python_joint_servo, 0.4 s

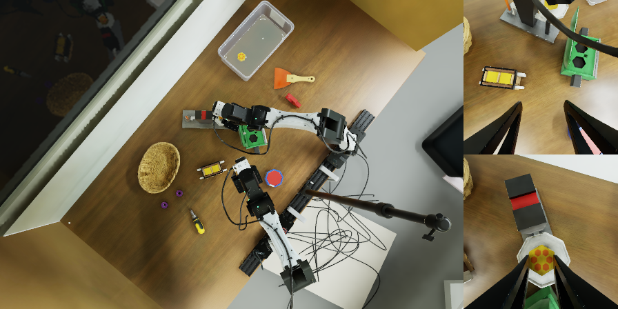R joints 27 122 97 -30 4 7, 487 -3 114, 52 21 -83, 34 -94 -2, 33. L joints -24 70 45 -30 0 0, 288 122 148, 52 -23 -82, -41 -91 0, 57. Camera 314 157 1424, 4 -5 -100, -77 -64 0
right.servo_j([0.473, 2.133, 1.689, -0.526, 0.063, 0.117])
right.gripper.move(0.033)
left.servo_j([-0.427, 1.224, 0.784, -0.532, -0.007, 0.001])
left.gripper.move(0.057)

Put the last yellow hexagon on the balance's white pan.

right.servo_j([0.472, 2.140, 1.683, -0.520, 0.088, 0.136])
right.gripper.move(0.000)
left.gripper.move(0.058)
